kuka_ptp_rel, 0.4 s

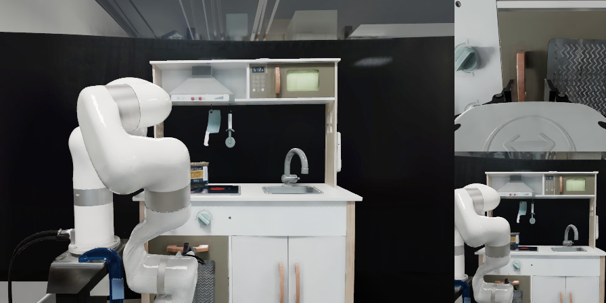R joints -49 66 11 52 48 74 -93, 241 98 94, 1 100 1, 0 1 -100, 41. Camera 374 -762 450, -2 100 -4, 100 2 -1

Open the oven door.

PTP_REL {A1 0.71, A2 -2.07, A3 1.78, A4 -3.31, A5 2.34, A6 -1.74, A7 -0.57}
GRIP(39.7)
